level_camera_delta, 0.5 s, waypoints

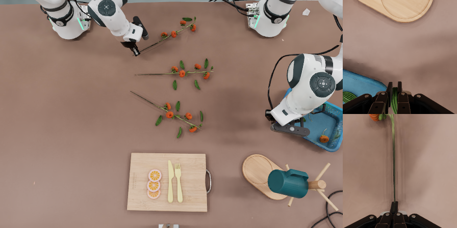R -201 1043 714, 17 98 10, 47 1 -88, 1. L 408 946 302, 1 100 1, -98 1 22, 12. Camera 1059, -2 94 34, 100 2 0

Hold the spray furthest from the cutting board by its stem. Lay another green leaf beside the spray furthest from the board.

R500501499500501500499 L345487593498483501488
